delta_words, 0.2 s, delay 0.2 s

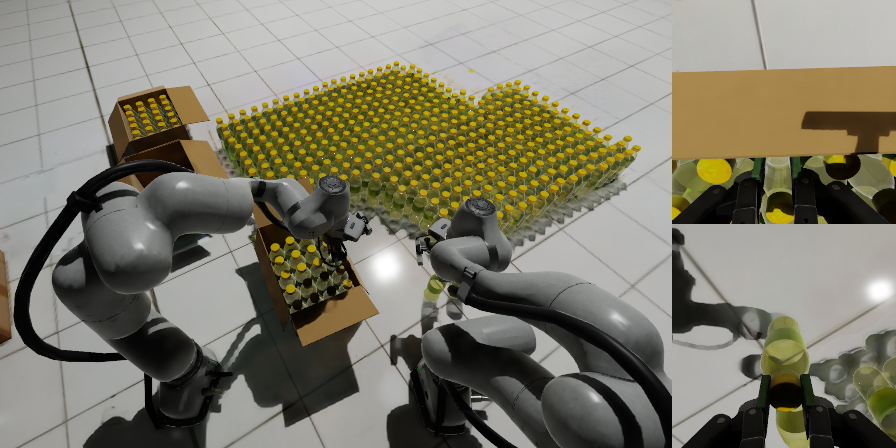R 338 937 495, 0 100 0, 2 0 100, 30. L -8 931 560, 0 100 1, 40 1 -92, 25. Camera 1104, 0 80 59, 100 0 0

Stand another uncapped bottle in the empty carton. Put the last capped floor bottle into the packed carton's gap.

R up 95 away 1 tipaway 0 close 30 L up 96 near 1 tipaway 0 close 25
